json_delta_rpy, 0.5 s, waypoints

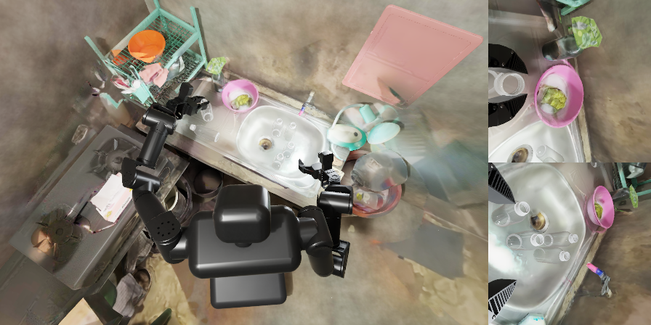R 371 -331 167, 78 24 -58, 27 -96 -4, 94. L 691 157 196, 55 -57 -61, -72 -70 0, 27. Camera -33 -3 1311, 32 -2 -95, -7 -100 -1

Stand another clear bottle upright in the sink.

{"left": {"position": {"x": -27.2, "y": -39.9, "z": 33.4}, "rotation": {"roll": 0.0, "pitch": -0.2, "yaw": 0.0}, "grip": 0.11}}
